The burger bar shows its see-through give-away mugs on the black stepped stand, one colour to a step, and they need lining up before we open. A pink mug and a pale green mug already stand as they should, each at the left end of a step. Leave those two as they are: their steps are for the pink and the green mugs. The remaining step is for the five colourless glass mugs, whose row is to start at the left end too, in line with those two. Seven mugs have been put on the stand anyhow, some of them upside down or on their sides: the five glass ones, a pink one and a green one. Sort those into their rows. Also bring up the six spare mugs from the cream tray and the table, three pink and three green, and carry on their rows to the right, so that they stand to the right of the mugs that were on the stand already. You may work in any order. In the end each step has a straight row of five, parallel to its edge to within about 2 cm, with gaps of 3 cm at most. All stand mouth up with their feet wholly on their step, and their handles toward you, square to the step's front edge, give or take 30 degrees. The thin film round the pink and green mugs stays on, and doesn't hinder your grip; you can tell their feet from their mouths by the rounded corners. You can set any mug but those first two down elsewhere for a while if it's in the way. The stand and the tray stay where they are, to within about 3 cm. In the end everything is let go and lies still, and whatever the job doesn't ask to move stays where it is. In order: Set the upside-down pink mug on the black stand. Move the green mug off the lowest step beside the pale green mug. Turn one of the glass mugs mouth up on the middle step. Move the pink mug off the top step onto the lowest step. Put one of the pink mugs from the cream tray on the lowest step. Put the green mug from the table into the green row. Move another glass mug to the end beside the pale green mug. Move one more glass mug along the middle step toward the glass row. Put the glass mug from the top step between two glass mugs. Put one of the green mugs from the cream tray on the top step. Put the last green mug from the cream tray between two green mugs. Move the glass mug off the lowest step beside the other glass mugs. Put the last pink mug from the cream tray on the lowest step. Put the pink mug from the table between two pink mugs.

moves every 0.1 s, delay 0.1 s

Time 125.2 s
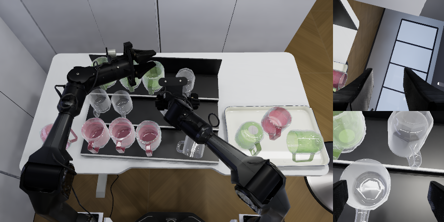C563 R504678356503576564600494501088 L487636368586519547506404528034

R524500508492487500462 L500501501
R518500508495489502462
R513500506498492503477
R511503505498494502500
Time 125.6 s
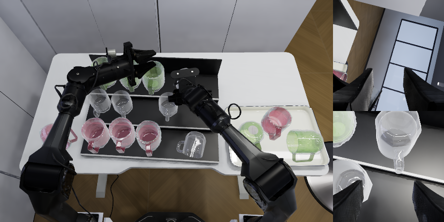C563 R512677359495582558599495515051 L487636368586519547506404528034

R509504504499496502500
R508504504499497502500
R506504504
R506504504
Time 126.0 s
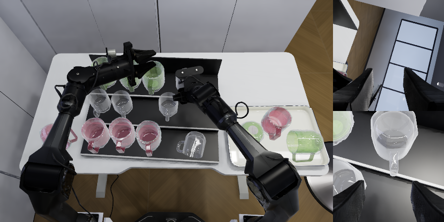C563 R515679361492582557598496520051 L487636368586519547506404528034

R504505504
R504508504
R503507503
R502507501
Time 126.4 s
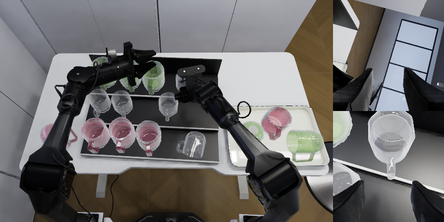C563 R515679362491581558598497520051 L487636368586519547506404528034

R502507500
R501507500
R501507500
R501507500
R501506500
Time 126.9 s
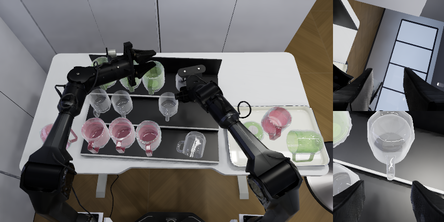C563 R516679362491581557598497520051 L487636368586519547506404528034

R501504500
hold
hold
hold
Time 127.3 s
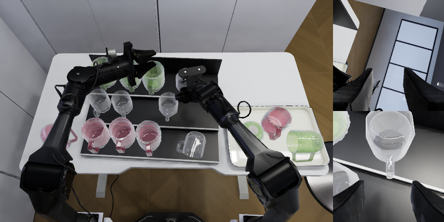C563 R516680362491582557598498520051 L487636368586519547506404528034

R499509506500499500500
R498517512
R497524517
R497527518500499500500
R497523516
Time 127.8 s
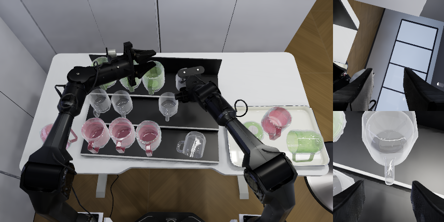C563 R515686366490582556598498520051 L487636368586519547506404528034

R498518514
R498511509501499500482
R498506506501499500482
R499501504501499500460
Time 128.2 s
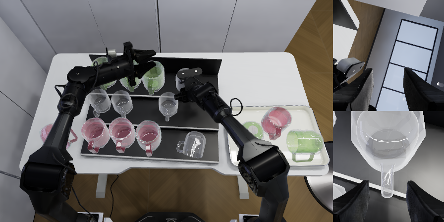C563 R515693370490582556598497521037 L487636368586519547506404528034

R499500503501500500467
R499498502501500500483
R499498501501500501488
R499492501501500501488
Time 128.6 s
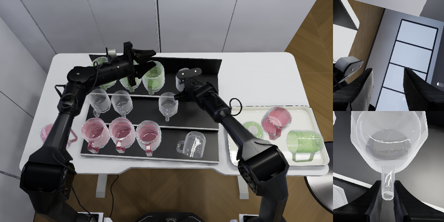C563 R515694371490582556598497522013 L487636368586519547506404528034

R500486501501500500488
R500475501
R500464500
R499458500
R499456502503500502490
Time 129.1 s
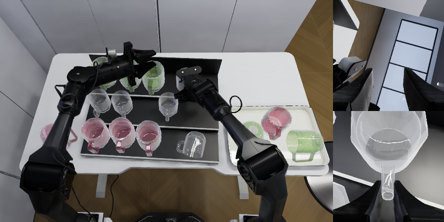C563 R515690370492584553598496522013 L487636368586519547506404528034

R499464502504500502490
R499474502504500502490
R499481502504500502490
R499481502504500502490
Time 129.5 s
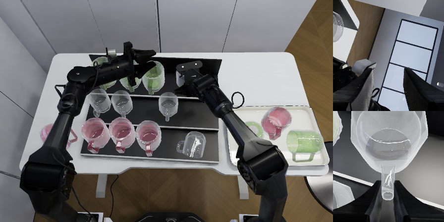C563 R515686370491584553598496521013 L487636368586519547506404528034

R499481502505500502490
R499481503505500502490
R499483502504500502490
R499484502504500502490
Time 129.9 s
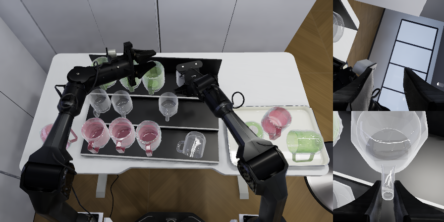C563 R515685370491584553598497521013 L487636368586519547506404528034

R499489501503500501490
R500495501
hold
hold
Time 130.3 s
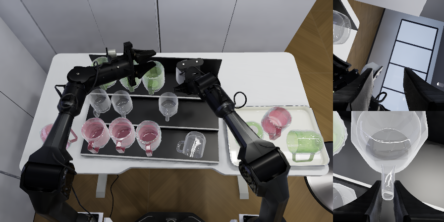C563 R515681370490583556598497521013 L487636368586519547506404528034

hold
R499497500499500502490
R499494500498501505490
R497491499494503511490
R496490496490504516490
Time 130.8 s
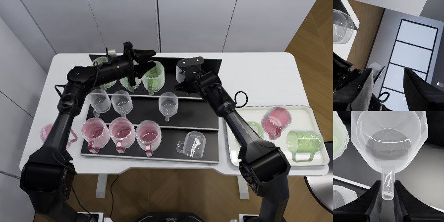C563 R514678371487582556598502520013 L487636368586519547506404528034

R493488494488504519490
R490489494488504521490
R488489494488503522490
R486488495488503523490
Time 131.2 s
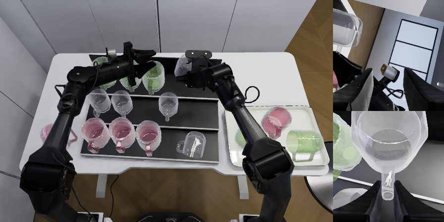C563 R513672371473582551596523513013 L487636368586519547506404528034

R486487495489503523490
R485486496489503523490
R485487496489502524490
R486487496489502524490
